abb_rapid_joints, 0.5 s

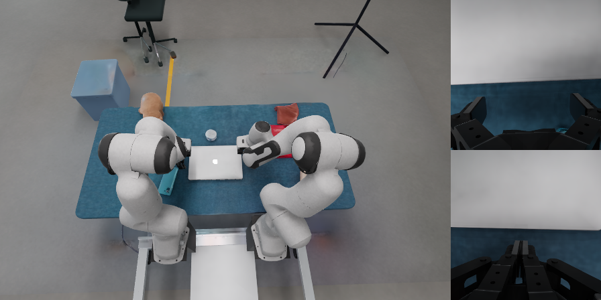R joints -65 17 68 -158 -28 163 -106, 378 -152 52, 0 14 -99, 100 -1 0, 1. L joints -11 7 2 -157 -37 163 72, 378 197 37, 1 -17 -99, -100 1 -1, 85. Camera -189 -10 1253, 46 -2 -89, -3 -100 1
T_ROB_R: MoveAbsJ [-64.9,17.1,67.7,-157.9,-27.6,162.9,-106.5], vmax, fine, tool0;
T_ROB_R: g_MoveTo 1.3;
T_ROB_L: MoveAbsJ [-11.2,7.4,2.2,-157.4,-37.4,163.4,72.2], vmax, fine, tool0;
T_ROB_L: g_MoveTo 84.9;

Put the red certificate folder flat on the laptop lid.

T_ROB_R: MoveAbsJ [-69.1,16.3,72.6,-158.3,-25.2,161.9,-108.0], vmax, fine, tool0;
T_ROB_R: g_MoveTo 0.0;
T_ROB_L: MoveAbsJ [-11.7,5.9,3.2,-157.9,-34.9,162.1,70.1], vmax, fine, tool0;
